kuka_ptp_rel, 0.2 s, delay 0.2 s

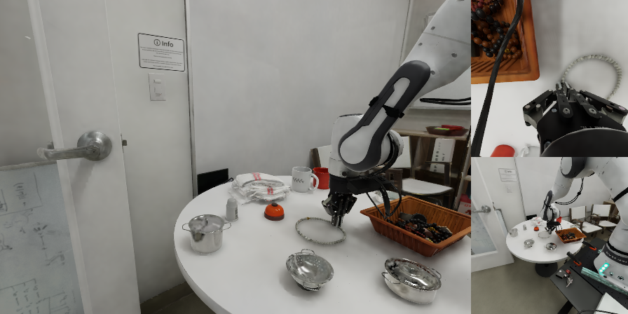R joints -2 51 -7 -105 13 156 10, 610 -98 14, 0 0 -100, 46 89 0, 7. Camera 430 639 403, 61 -75 -25, -78 -63 1

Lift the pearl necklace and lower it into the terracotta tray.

PTP_REL {A1 0.02, A2 -0.05, A3 0.00, A4 -0.05, A5 -0.02, A6 0.00, A7 0.01}
GRIP(0.5)
